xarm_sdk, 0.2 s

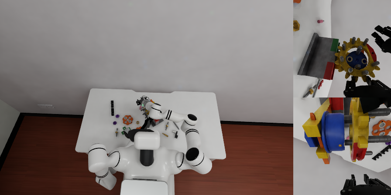R 486 76 225, 61 35 -71, -54 84 -4, 27. L 356 -17 180, 84 -53 -8, 16 11 98, 35. Camera -157 -18 1373, 50 3 -87, 4 -100 -2
right.set_servo_cartesian([486.1, 75.7, 225.2, -176.7, 44.4, -145.1])
right.set_gripper_position(373)
left.set_servo_cartesian([356.3, -17.1, 179.5, 94.4, 10.0, 58.6])
left.set_gripper_position(485)

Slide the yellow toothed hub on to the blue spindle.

right.set_servo_cartesian([486.1, 75.6, 225.1, -176.7, 44.3, -145.1])
right.set_gripper_position(377)
left.set_servo_cartesian([356.1, -20.3, 182.1, 94.1, 10.3, 58.3])
left.set_gripper_position(0)
